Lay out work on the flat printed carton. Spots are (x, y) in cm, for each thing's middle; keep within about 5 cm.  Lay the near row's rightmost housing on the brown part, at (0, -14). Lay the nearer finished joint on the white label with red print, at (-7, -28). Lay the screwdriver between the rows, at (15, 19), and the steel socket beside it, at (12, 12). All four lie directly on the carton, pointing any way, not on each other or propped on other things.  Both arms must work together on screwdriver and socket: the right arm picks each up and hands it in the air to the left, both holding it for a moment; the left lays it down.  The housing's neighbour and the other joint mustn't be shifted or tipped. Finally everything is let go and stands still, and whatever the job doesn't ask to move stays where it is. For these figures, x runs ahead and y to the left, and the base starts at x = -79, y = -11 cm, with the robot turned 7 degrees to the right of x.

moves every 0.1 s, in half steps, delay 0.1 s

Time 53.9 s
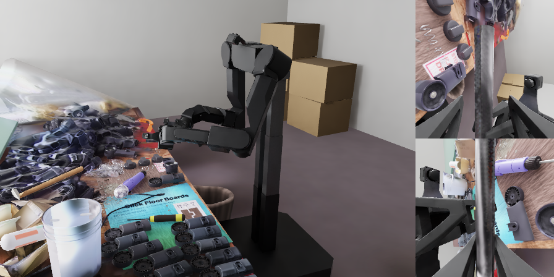C520 R460655664456544422504588547022e534653751 L450654667477545586503411546056e534629598

L500510513500502500460
L500508513500502500460
L501506509499502497460
L501502504500502500477
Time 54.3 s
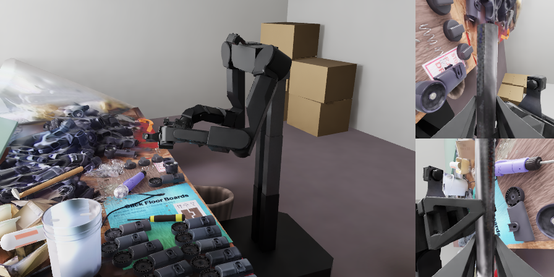C520 R460655664456544422504588547022e534653751 L449655668477545586503412547023e534629598

L498500506499500502479
L499502504500500500479
L501500504500502500479
L501500504
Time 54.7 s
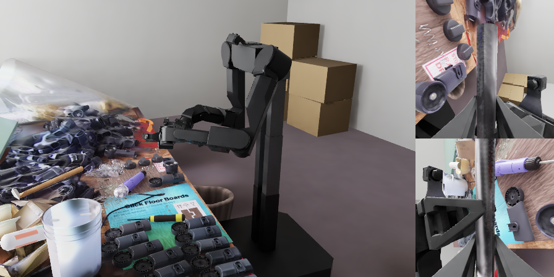C520 R460655664456544422505588547022e534653751 L449655668477545586503412547022e534629598

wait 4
R500500500500500500535
R500500500500500500535
R500500500500500500530
R500502500500500500510 L498494495
L499496496
